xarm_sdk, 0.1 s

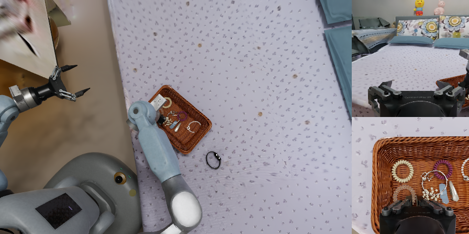R 524 36 17, 19 -4 -98, 0 -100 4, 11. L 419 325 248, 92 -27 -29, -29 -96 0, 104. Camera 453 -126 1166, 10 9 -99, 68 -73 0
right.set_servo_cartesian([524.5, 35.6, 16.6, 177.6, -11.1, 0.6])
right.set_gripper_position(87)
left.set_servo_cartesian([418.9, 324.7, 247.9, -179.0, -73.1, -17.6])
left.set_gripper_position(850)

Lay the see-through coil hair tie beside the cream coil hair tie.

right.set_servo_cartesian([523.4, 36.5, 19.2, 177.7, -11.1, 0.5])
right.set_gripper_position(204)
